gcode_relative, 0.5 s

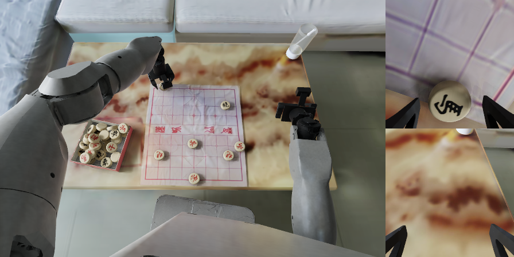R 599 -289 123, 80 -9 -59, 0 -99 15, 89. L 683 290 26, -13 -5 -99, -54 84 3, 67. Base. Head 8 68. Camera 154 66 822, 37 5 -93, 15 -99 0

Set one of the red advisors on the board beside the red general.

T2 G91 G1 X-4.0 Y-2.9 Z38.4 A0.8 B0.0 C-0.6 S68.2
